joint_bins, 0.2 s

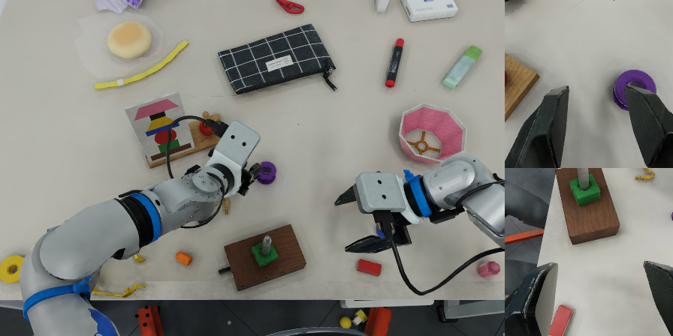R joints -60 -84 54 -11 53 16 66, 236 -133 103, 0 72 -69, 100 -3 -3, 69. L joints -91 45 -101 8 -98 13 17, 391 -5 53, 59 -47 -65, -67 -74 -7, 42. Camera 76 32 671, 43 -7 -90, -15 -99 0

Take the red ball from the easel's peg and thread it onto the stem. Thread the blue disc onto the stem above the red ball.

137 117 131 134 122 122 125 213 132 126 131 126 123 122 150 126
